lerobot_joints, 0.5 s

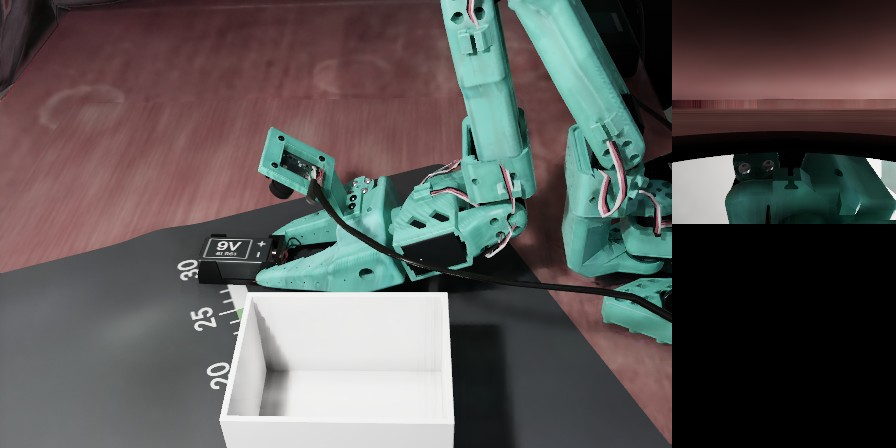R joints 2 31 72 -82 -88, 229 -13 15, 92 -3 -38, 3 100 0, 28. Camera 133 395 370, 10 -78 -62, -99 -8 -7
{"j1.pos": 1.7, "j2.pos": 31.0, "j3.pos": 72.1, "j4.pos": -81.8, "j5.pos": -87.9, "grip.pos": 24}

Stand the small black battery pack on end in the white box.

{"j1.pos": 2.4, "j2.pos": 32.0, "j3.pos": 71.3, "j4.pos": -82.5, "j5.pos": -87.8, "grip.pos": 9}
